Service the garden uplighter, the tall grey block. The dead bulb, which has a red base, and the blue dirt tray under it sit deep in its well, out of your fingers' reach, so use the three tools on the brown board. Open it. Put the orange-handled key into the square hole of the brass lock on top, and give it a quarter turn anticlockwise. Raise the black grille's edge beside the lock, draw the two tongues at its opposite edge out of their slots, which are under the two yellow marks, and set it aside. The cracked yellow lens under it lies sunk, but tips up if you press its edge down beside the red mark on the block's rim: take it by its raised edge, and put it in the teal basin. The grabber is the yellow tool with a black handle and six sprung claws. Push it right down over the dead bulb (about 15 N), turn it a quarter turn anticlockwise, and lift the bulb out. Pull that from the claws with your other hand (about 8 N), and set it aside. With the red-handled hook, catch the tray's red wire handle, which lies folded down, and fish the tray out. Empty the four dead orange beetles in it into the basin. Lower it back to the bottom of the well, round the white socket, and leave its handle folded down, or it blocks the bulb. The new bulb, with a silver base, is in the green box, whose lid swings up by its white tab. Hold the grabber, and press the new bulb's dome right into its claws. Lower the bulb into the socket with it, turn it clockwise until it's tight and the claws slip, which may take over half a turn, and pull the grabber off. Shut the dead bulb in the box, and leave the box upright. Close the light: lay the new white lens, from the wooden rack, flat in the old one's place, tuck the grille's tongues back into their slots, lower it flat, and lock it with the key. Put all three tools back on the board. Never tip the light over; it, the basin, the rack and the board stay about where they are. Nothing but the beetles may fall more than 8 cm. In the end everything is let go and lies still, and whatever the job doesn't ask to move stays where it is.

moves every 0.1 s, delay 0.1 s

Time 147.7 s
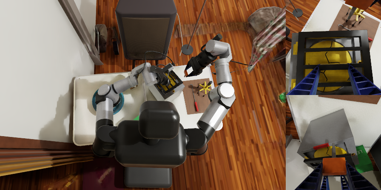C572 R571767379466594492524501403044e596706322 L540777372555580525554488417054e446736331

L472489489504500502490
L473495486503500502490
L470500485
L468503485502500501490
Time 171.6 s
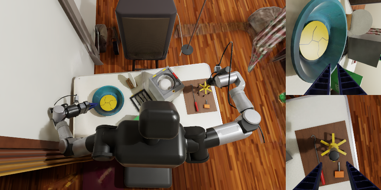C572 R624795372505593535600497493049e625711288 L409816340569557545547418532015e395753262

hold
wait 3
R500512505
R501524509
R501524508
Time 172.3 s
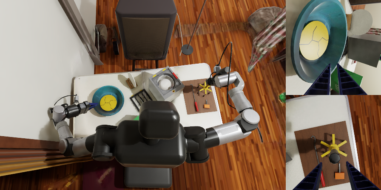C572 R624798373505593535600498493049e624714288 L409816340569557545547418532015e395753262

R502518508
R501515508
R501516507
R501509505500500500460
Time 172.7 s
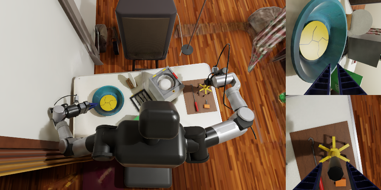C572 R624807376505593535600498493049e622720292 L409816340569557545547418532015e395753262

R501502502500500500460
R501499501500500500465
R500499501500500500478
R500499501500500500478
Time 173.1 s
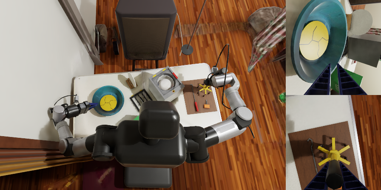C572 R625808376505594535600498493022e621721293 L409816340569557545547418532015e395753262

R500499501500500500478
R500489500
R500479501
R501473503
R500474502
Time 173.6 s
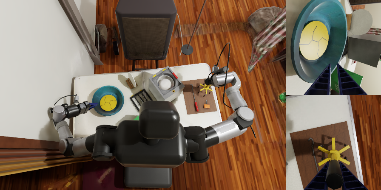C572 R625802376505594535600498493022e622718292 L409816340569557545547418532015e395753262

R500484502
R500493502
hold
hold
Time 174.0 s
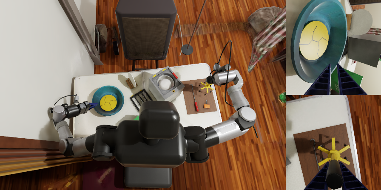C572 R625798376505594535600498493022e623715292 L409816340569557545547418532015e395753262

hold
R490479501
R480460502501501500490
R471451506
R466454504501501500490
R464455505
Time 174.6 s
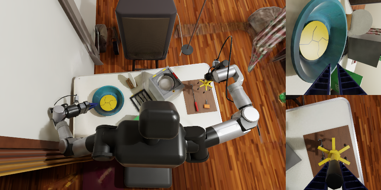C572 R616783377506594535599498490022e623710293 L409816340569557545547418532015e395753262

R464454505502500500490
R463455505502501500490
R462455505
R461455505501501500490
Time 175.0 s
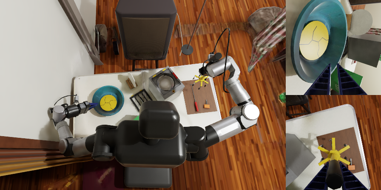C572 R602765378507593535599498488022e620705298 L409816340569557545547418532015e395753262

R461456504
R456462501501501500490
R454467499501502500490
R457477498
